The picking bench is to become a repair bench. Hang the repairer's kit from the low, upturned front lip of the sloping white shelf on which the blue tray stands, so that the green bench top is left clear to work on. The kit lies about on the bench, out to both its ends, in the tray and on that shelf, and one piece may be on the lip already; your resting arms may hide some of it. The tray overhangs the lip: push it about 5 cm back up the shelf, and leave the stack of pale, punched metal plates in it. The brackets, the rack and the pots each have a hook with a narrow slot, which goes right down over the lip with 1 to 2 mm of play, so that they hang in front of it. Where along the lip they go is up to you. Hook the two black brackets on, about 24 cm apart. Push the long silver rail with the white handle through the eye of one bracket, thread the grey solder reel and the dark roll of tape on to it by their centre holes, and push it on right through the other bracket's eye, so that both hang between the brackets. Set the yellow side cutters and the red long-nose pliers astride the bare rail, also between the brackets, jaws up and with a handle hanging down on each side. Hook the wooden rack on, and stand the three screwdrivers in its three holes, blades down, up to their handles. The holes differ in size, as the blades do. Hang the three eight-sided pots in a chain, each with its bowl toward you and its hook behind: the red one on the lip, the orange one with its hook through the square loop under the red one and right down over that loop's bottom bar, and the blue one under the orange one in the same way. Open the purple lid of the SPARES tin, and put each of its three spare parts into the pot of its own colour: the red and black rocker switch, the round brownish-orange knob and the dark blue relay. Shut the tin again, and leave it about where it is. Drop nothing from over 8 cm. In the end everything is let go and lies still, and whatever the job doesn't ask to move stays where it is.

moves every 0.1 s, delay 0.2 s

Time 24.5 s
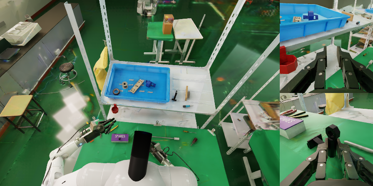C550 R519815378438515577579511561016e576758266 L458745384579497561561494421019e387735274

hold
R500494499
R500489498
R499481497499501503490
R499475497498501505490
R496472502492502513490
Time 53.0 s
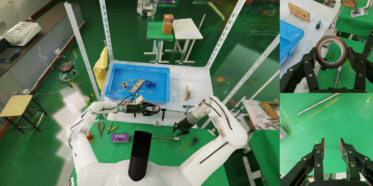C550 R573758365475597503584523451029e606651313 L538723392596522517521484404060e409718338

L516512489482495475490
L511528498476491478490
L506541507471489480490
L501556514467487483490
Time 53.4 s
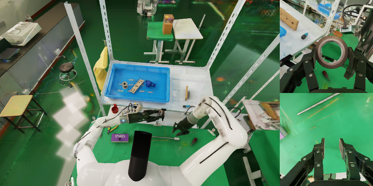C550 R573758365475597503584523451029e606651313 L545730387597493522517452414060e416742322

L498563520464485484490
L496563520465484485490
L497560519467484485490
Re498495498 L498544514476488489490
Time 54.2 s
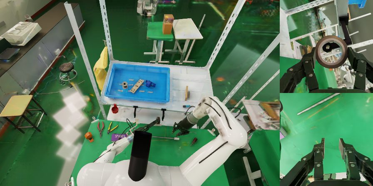C550 R573758365475597503584523451029e605650313 L545768398581495559511403476060e431762296

L498500502
L499499502
L499499502
L499499502
L499499502
L499499502
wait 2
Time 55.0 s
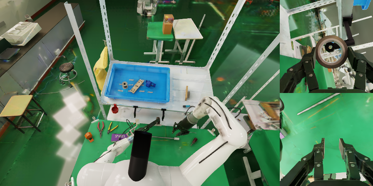C550 R573758365475597503584523451029e606650313 L545767398581494559510403477060e431762295

hold
R502506502501494500507
R505511504503488499507
R510522507504477498513
R513530510506467498510
R516536511506464497508
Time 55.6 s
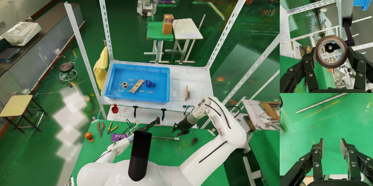C550 R575762367476597502593524470037e606653316 L545767398581494559510403477060e431762295

R516537512507462497500
R516537513507461497500
R516537513507461497500
R516537512507461497500
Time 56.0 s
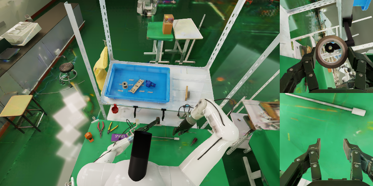C550 R580777372480598499594520529045e606663322 L545767398581494559510403477060e431762295

R516537512507460497500
R516536512506461498500
R515536512506461498500
R515535511506463497500
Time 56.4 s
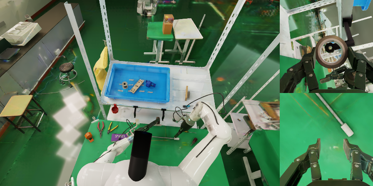C550 R586792377484599499560511579045e605673327 L545767398580494559510403477060e431762295

R514533511506465497500
R510524508504475498500
R507516505502484498500
R503508503501492499500
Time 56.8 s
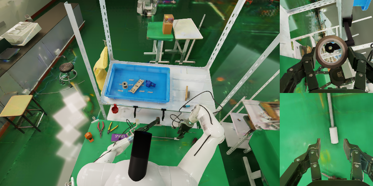C550 R591804381488599500515502599045e603681331 L545767398580494559510403477060e431762295

R501503501
hold
hold
hold
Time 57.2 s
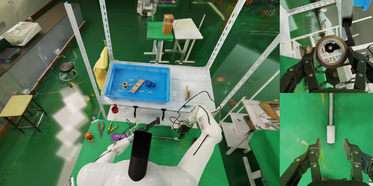C550 R592806382489599500508501600045e602684332 L545767398580494559510403477060e431762295

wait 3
R499506499
R499513499
R498519500
R498520501
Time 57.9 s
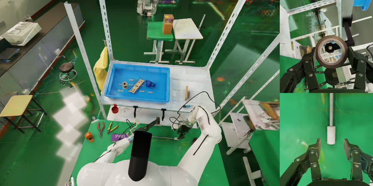C550 R591809381489599500508501600045e602685332 L545767398580494559510403477060e431762295

R498517500
R498510500
R498508501
R498509502
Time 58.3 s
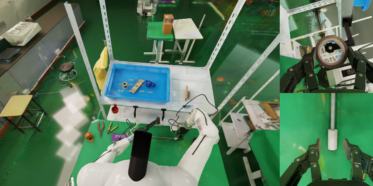C550 R591815381490599500508501600045e601689333 L545767398580494559510403477060e431762295

R498509501
R498507501
R499506501
R499506501
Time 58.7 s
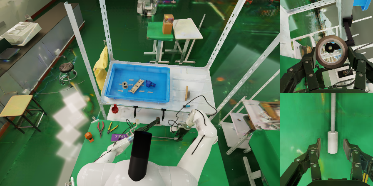C550 R591819381490599500508501600045e600692334 L545767398580494559510403477060e431762295

R498507501
R498505501
R499502501501501500460
R499500501501501500460
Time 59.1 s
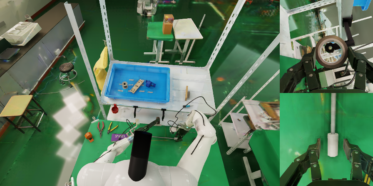C550 R591821381490599500508501600045e599693334 L545767398580494559510403477060e431762295

R502500500500500500467
R503500500500500500481
R500500500500500500481
R499500500500500500481
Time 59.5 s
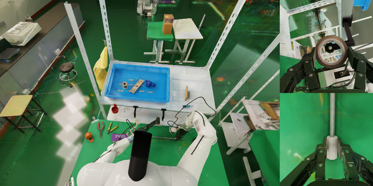C550 R591821381489599500509501600020e600693333 L545767398580494559510403477060e431762296

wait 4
R500494499
R500489498
R506479498
R511472498501500499490
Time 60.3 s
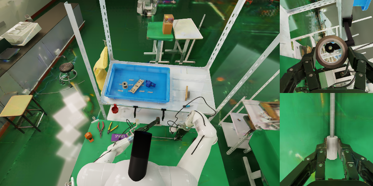C550 R590819381489599500508500600020e601691333 L545767398580494559510403477060e431762296

R526468505504500497490
R539468510506500496490
R553469515508500494490
R558470518508499493490
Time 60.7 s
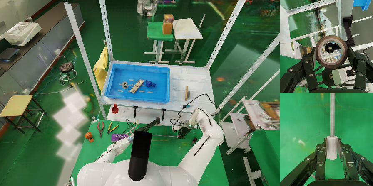C550 R599807383493600505508495600020e606684328 L545767398580494559510403477060e431762296

R560470520509498492490
R560470520509499491490
R550465517510500494490
R540460516512500498490
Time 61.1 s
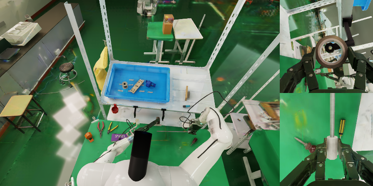C550 R623795390504598517504483598020e612678320 L545767398580494559510403477060e431762296

R523454511514501505490e524496461
R509449508515502511490e525500456
R502459504512502510490
R500472502509503508490
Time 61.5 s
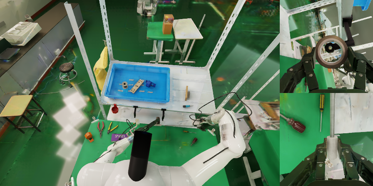C550 R633777394499594535505465594020e618675309 L545767398580494559510403477060e431762296

R497486501505501504490
R499495501
hold
hold
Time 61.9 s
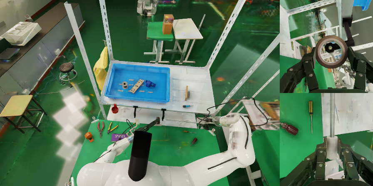C550 R633770395494590543509458590020e622675300 L545767398580494559510403477060e431762296

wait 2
R499499500 L500502505
R498499500 L500504509
R495498500 L500503511
R493498500 L501503511
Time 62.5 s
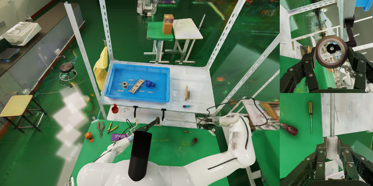C550 R632769395494590543509458590020e622675300 L544769401580495559511403478060e432762297

R491499500 L501501507
R492499500 L502498501
R492499500 L502498499e495498504
R493500500 L502498499e494498505
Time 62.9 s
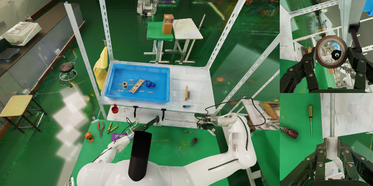C550 R629769395494590543510458590020e623675299 L544770404580495559511403477060e433761300

R493501500
R493500500
R493500500
R493500501
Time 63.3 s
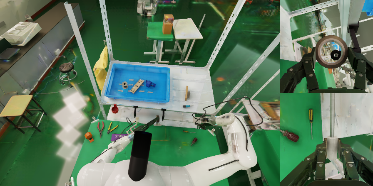C550 R625769395494590543510458590020e623675298 L545769404580495559510403478060e432761301

R490501501499500500490
R487501501498500500490
R483501502497499501490
R480501503497499501490
